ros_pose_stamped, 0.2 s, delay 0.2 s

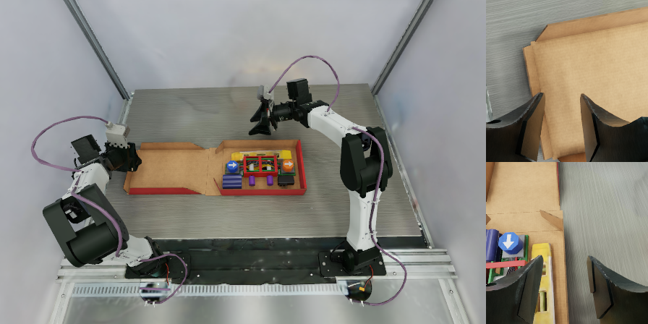R 449 -5 148, 6 95 -30, 100 -7 -1, 48. L 350 427 87, 76 -17 -63, -20 -98 2, 40. Camera -112 24 853, 50 1 -87, -1 -100 -2
right_pose: {position: {x: 0.4490, y: -0.0048, z: 0.1477}, orientation: {x: -0.592, y: -0.549, z: -0.429, w: 0.405}}
right_gripper: {position: 0.0484}
left_pose: {position: {x: 0.3504, y: 0.4267, z: 0.0874}, orientation: {x: 0.897, y: -0.088, z: 0.429, w: 0.053}}
left_gripper: {position: 0.0398}

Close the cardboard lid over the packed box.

right_gripper: {position: 0.0473}
left_pose: {position: {x: 0.3611, y: 0.4579, z: 0.0831}, orientation: {x: 0.881, y: -0.018, z: 0.473, w: 0.010}}
left_gripper: {position: 0.0403}
